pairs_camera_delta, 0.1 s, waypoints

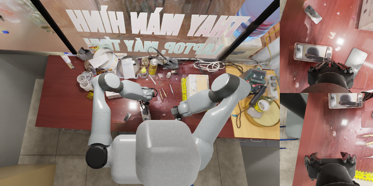R 287 184 1265, 0 30 96, -17 -94 29, 89. L 47 85 1345, 0 29 96, -31 -91 28, 9. Camera 1342, 0 -29 -96

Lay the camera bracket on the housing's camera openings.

R: position x=+0 y=+0 z=+0 rotation rx=+0.2 ry=+0.4 rz=+0.4 grip=+1 | L: position x=+6 y=+1 z=-1 rotation rx=+0.0 ry=+2.1 rz=+4.9 grip=-4
